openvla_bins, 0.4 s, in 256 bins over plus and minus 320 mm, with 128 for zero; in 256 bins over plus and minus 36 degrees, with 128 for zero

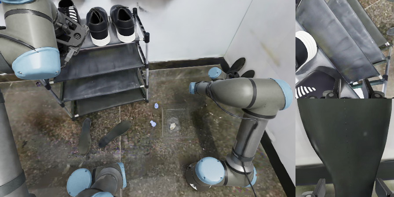R 661 -89 1154, 79 25 56, 7 87 -49, 77. L -285 -187 556, -18 5 98, -41 91 -12, 35. Camera 1007, -1 -57 -82

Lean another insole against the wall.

122 127 124 128 128 128 254 128 128 128 128 128 128 102
